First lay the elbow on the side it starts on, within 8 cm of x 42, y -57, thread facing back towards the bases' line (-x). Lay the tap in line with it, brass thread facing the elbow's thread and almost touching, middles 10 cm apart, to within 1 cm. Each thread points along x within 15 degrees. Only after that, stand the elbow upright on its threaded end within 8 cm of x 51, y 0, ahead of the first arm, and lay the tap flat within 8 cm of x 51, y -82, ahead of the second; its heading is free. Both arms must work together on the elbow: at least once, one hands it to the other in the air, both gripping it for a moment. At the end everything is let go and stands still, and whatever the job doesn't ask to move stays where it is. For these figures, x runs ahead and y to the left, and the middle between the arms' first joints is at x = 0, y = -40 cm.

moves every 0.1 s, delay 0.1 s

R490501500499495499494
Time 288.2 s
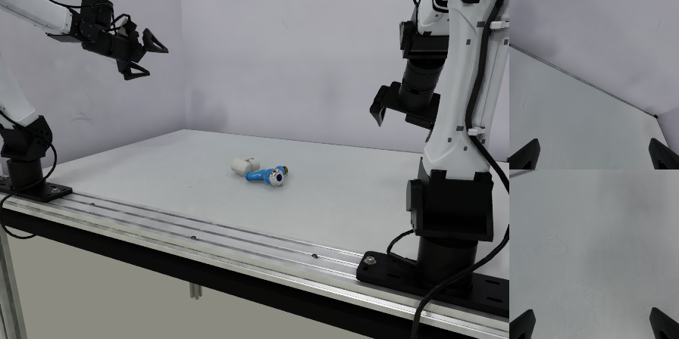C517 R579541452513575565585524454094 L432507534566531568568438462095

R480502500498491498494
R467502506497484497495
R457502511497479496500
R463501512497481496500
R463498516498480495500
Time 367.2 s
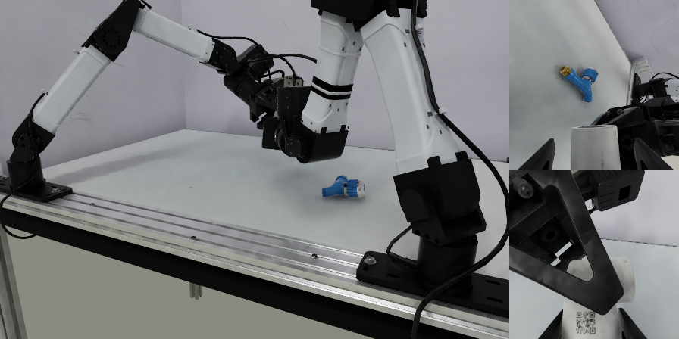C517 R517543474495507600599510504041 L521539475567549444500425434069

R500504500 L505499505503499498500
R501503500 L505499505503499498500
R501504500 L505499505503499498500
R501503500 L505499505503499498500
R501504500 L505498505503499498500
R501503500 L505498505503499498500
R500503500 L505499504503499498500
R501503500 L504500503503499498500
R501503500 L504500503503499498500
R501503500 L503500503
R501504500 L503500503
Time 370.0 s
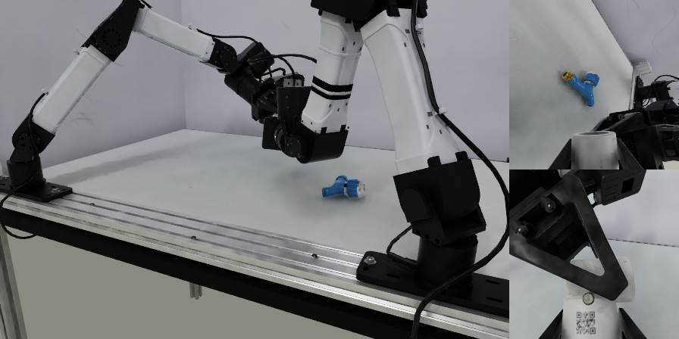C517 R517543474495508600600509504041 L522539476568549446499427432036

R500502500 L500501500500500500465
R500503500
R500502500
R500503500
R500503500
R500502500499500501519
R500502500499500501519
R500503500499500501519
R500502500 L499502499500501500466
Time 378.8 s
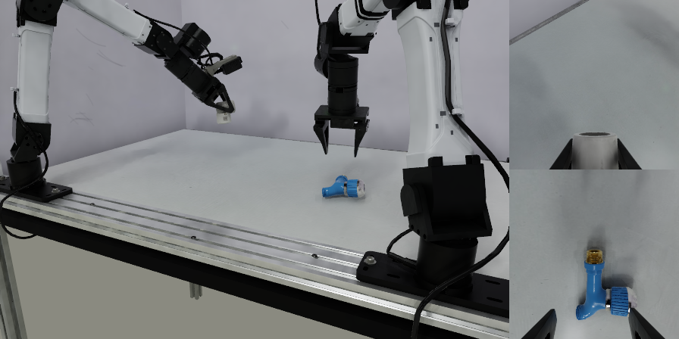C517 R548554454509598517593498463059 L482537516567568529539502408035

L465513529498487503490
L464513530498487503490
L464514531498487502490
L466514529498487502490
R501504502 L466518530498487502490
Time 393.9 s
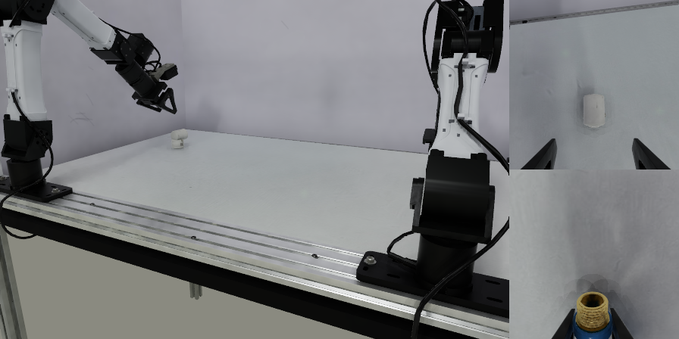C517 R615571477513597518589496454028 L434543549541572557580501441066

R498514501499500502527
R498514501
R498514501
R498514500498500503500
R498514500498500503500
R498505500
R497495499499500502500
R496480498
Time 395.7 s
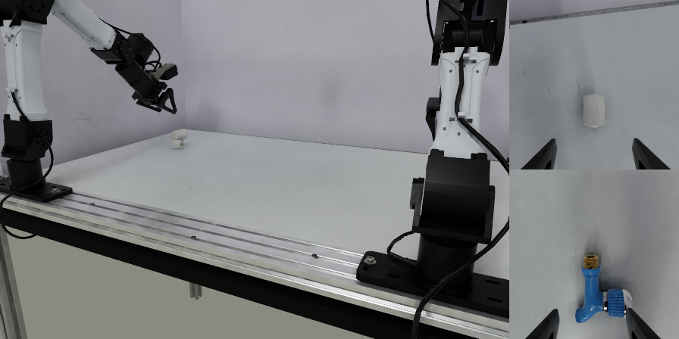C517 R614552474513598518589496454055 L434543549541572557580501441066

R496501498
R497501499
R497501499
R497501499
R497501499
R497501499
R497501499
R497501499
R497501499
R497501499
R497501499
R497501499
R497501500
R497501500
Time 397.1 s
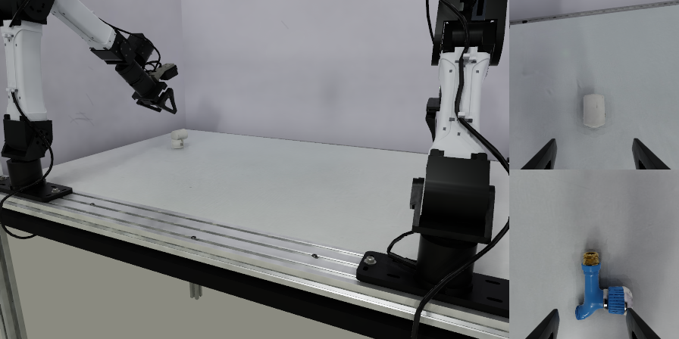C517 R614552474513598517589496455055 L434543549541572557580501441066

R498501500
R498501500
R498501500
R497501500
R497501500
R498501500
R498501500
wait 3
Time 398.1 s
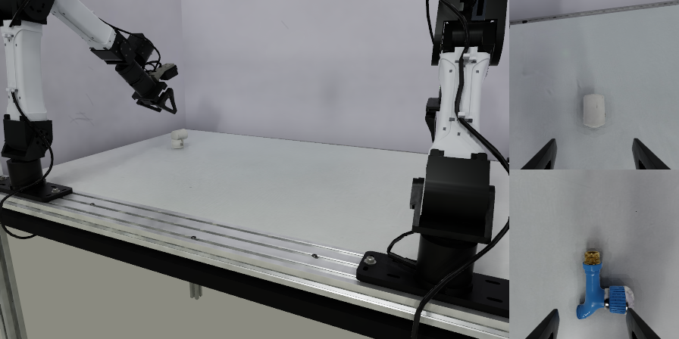C517 R614552474512598517589497455055 L434543549541572557580501441066

done
